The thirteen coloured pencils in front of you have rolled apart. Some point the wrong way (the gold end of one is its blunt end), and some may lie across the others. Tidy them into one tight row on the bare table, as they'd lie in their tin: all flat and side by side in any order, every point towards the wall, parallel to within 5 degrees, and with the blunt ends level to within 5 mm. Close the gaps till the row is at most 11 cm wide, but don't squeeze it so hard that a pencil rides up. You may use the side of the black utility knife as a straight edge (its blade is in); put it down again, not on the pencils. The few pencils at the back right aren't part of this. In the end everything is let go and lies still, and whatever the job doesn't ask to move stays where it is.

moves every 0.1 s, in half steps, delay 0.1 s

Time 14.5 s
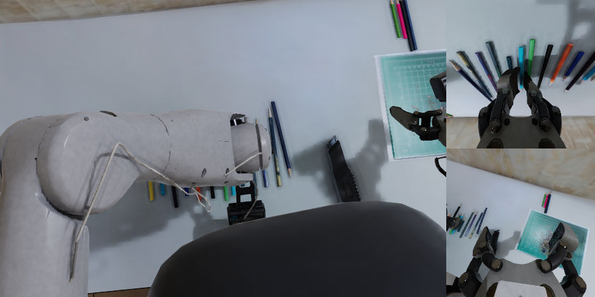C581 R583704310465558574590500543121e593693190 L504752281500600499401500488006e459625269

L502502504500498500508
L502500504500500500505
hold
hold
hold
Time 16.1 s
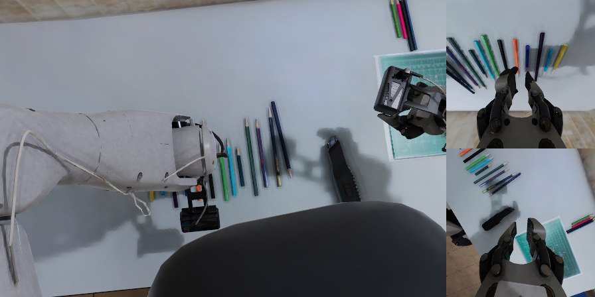C581 R569716302447584514527501596020e629674220 L480744279501600499401501489014e441613266

R465528490501420454500e513422636 L379476481
R471530491506416448500 L377476482
R469530491513410439500e478360667 L377476482
R475536487516398423500e439352684 L375478480e427464450
R480542484520382410500e386330709 L389480484e435470451
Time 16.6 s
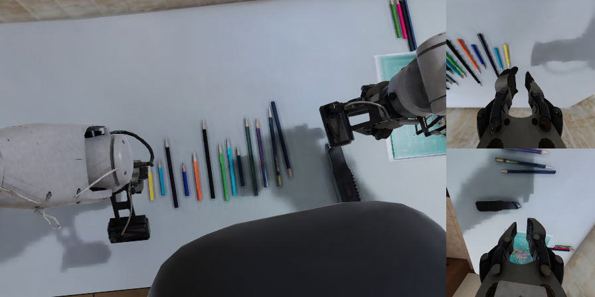C581 R558723298473596492472500596020e629657249 L450739274501600499401501489014e423603258

R481546486521368400500e322306724 L403482485
R493546491519356398500e248254722 L435486491
R512546503517348397500e175230690 L454492493
R538544520512346407500e147232634 L480496496
R562540541509348417500e142260569 L492498495
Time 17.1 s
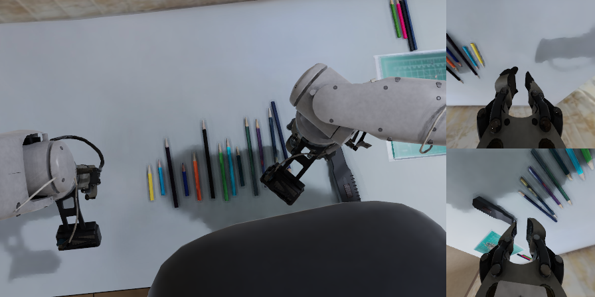C581 R537732285505599488420511559020e605639277 L432735272500600499401500488014e413598250

R572530560507368436500e224328522
R554522558499386458500e300392492
R520522538495416489500e389436486
R489528511490442517500e455464489
R481526494491478531500
